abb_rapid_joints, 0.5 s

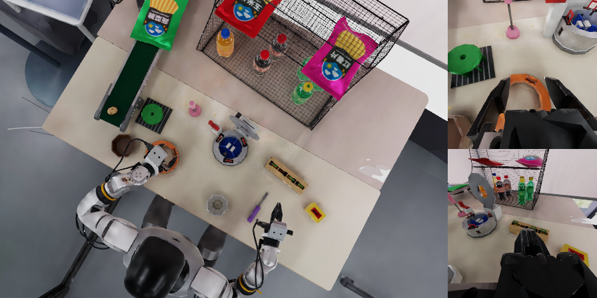R joints 8 -26 -36 -45 31 55 27, 277 -232 153, 92 22 -31, 23 -97 1, 0. L joints 4 49 3 -40 -68 55 25, 266 175 54, 74 -17 -65, -23 -97 0, 58. Camera 263 -42 1268, 8 4 -100, 47 -88 0
T_ROB_R: MoveAbsJ [7.5,-26.4,-35.8,-45.4,30.8,54.6,27.1], vmax, fine, tool0;
T_ROB_R: g_MoveTo 0.0;
T_ROB_L: MoveAbsJ [3.6,48.7,2.6,-39.7,-67.9,55.3,25.4], vmax, fine, tool0;
T_ROB_L: g_MoveTo 58.1;

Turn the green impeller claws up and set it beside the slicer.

T_ROB_L: MoveAbsJ [-11.4,25.8,4.7,-28.1,-73.1,55.5,67.2], vmax, fine, tool0;
T_ROB_L: g_MoveTo 70.0;
